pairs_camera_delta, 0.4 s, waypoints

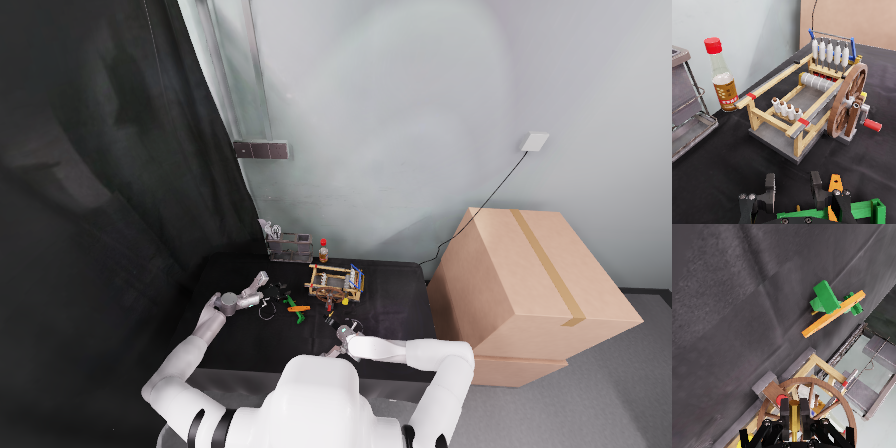R -33 417 1156, -45 -7 89, -67 -64 -38, 10. L -232 301 1199, 78 -8 63, 53 63 -57, 35. Camera 1213, 3 -69 -73

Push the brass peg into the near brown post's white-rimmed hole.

R: position x=-29 y=-24 z=+16 rotation rx=+14.2 ry=+0.5 rz=+30.4 grip=-10 | L: position x=+0 y=+0 z=+0 rotation rx=-0.1 ry=+0.0 rz=+0.0 grip=+1
